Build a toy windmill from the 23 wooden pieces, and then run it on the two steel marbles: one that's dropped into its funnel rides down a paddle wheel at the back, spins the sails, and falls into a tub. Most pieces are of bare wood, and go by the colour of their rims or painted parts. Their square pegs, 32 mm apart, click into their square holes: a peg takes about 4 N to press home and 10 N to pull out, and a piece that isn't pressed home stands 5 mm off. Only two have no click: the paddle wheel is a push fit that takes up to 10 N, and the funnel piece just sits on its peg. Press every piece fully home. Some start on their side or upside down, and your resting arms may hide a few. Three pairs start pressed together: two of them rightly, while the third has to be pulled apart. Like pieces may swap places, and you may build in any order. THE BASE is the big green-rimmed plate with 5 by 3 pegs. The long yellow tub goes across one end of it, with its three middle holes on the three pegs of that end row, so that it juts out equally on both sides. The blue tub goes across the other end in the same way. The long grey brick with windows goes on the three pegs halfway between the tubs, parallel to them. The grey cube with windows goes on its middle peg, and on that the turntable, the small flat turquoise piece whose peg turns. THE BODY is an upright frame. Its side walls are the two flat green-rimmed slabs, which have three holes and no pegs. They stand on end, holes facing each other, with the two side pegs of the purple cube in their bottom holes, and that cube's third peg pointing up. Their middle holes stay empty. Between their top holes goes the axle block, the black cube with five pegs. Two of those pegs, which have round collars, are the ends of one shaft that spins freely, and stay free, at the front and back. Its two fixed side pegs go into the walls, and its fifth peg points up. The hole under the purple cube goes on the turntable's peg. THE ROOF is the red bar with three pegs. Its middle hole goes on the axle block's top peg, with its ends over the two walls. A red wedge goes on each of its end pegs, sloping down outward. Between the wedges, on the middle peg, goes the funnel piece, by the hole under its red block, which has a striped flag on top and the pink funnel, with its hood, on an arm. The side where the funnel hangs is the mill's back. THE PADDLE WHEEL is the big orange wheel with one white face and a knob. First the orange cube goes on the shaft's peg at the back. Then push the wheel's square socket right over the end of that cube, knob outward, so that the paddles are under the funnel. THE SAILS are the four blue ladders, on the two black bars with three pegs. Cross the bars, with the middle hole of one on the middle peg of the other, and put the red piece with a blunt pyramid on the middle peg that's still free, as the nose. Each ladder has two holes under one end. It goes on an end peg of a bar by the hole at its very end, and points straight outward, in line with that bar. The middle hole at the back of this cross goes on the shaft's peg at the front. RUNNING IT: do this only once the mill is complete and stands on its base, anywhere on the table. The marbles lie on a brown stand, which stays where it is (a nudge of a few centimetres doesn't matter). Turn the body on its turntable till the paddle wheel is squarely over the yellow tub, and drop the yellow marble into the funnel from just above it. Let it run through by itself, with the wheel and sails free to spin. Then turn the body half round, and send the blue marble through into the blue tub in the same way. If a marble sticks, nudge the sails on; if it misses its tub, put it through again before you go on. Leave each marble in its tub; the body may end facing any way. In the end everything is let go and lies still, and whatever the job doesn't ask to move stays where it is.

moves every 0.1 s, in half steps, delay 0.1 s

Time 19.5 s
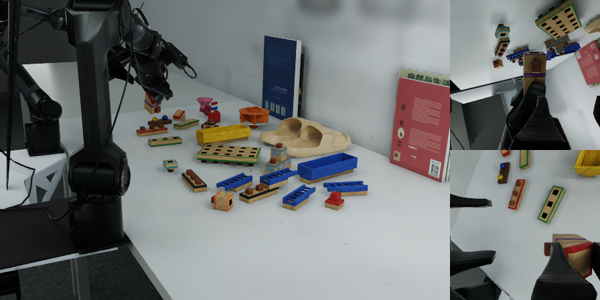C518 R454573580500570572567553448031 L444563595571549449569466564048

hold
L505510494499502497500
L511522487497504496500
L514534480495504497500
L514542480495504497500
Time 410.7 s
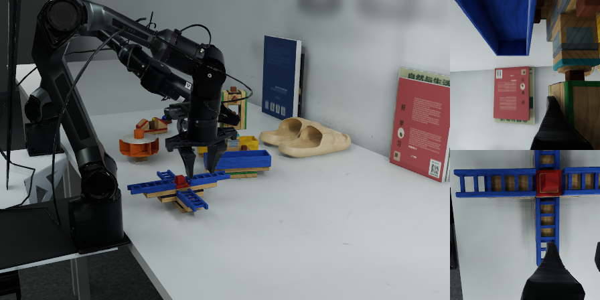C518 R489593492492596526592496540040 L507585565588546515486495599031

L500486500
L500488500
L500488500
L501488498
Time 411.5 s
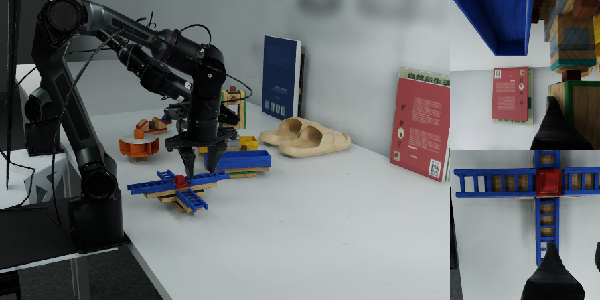C518 R489593492492596526592496540040 L507585566587546515485496599031

L503492499
L503492499
L501492498
L501494498
L503494499
L503494499
L501494498
L501494498
L503494499
L503496499
hold
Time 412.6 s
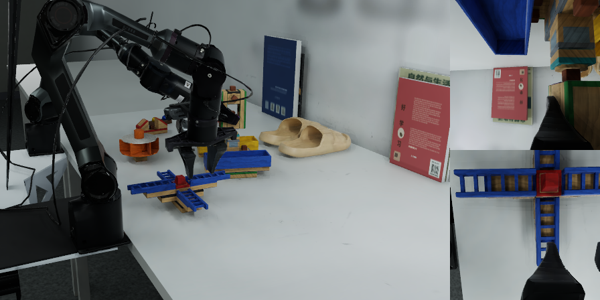C518 R489593492492596526592496540040 L507584566587546515485496599031

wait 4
L500494500
L502490501
L501494503
L500498500
L500502500
L500504500
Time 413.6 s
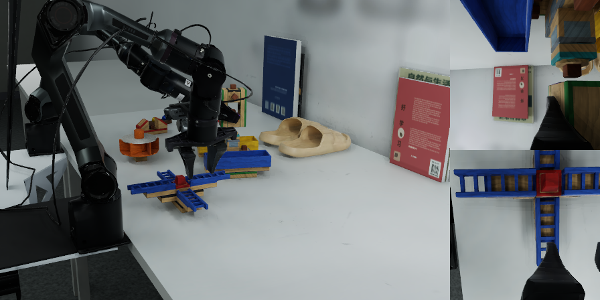C518 R489593492492596526592496540040 L507583566588546515485496599031

L500504500
L500504500
L500504500
L500504500
L500504500
L500504500
L499504502
L499504502
hold
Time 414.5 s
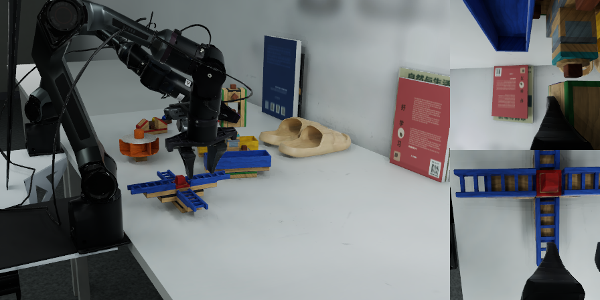C518 R489593492492596526592496540040 L507583566588546515485497599031

L497504501
L497504501
L498504499
hold
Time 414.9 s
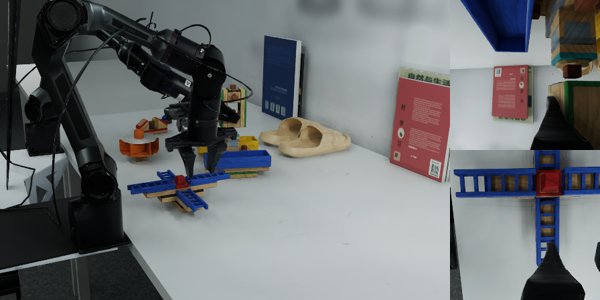C518 R489593492492596526592496540040 L507583566588546515485496599031

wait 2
L499504502
L499506502
L499508502
L500508500
L503506499
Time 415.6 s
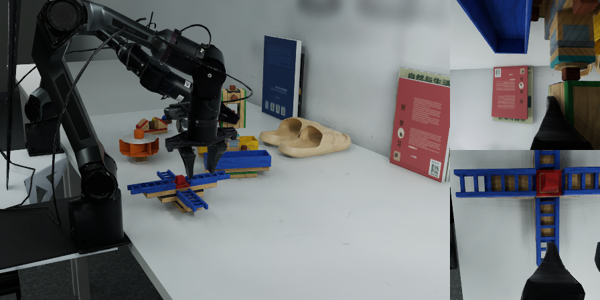C518 R489593492492596526592496540040 L507584566588546515485496599031

L504506500
L502508501
L499508502
L496506498
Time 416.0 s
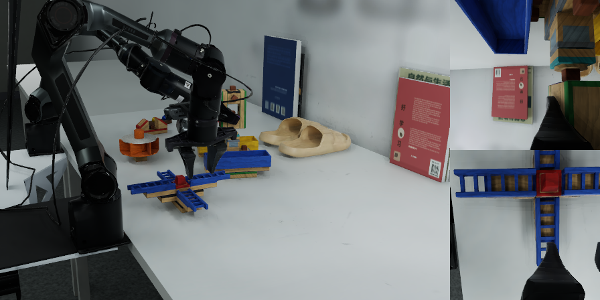C518 R489593492492596526592496540040 L507584566588546515485497599031

L496506498
L500506496
L502506496
L504506497
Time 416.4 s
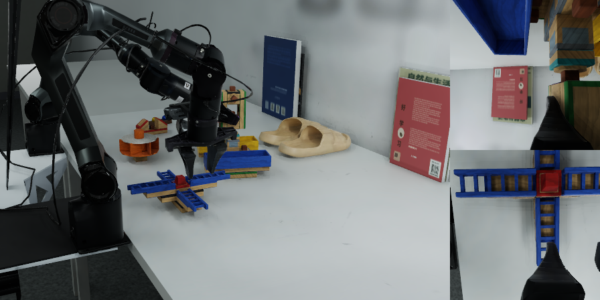C518 R489593492492596526592496540040 L507584566588546515485497599031

L505506498
L504506500
L502508501
L502508501
L501508498
L501508498
L501508498
L500508500
L500508500
L500508500
L500506500
L500506500
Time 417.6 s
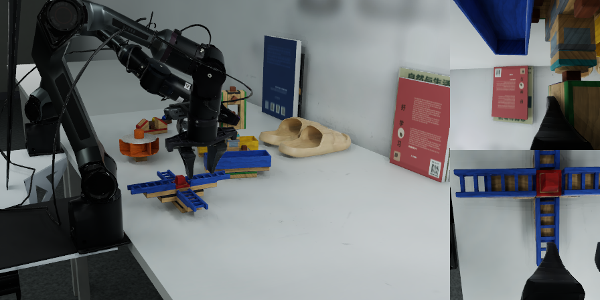C518 R489593492492596526592496540040 L507585566588546515485497599031

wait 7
L497516501498500504490
L494536499498502508490
L488560496498502513490
L483580494498504517490
